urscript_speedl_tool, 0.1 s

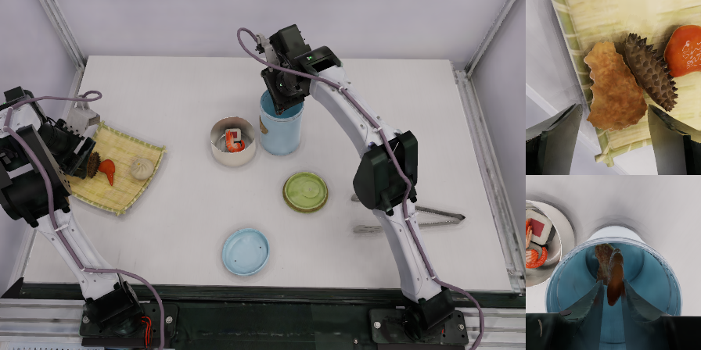R 38 808 662, -28 83 48, 87 1 49, 14. L -476 911 557, 22 93 29, 82 -2 -57, 61. Camera 945, 0 87 50, 100 0 0

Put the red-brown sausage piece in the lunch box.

speedl(in_tool([-0.006, -0.002, 0.002, 0.00, 0.00, 0.00]), a=5) # right
rq_move(178) # right
speedl(in_tool([0.000, 0.000, 0.000, 0.01, 0.03, -0.06]), a=5) # left
rq_move(94) # left
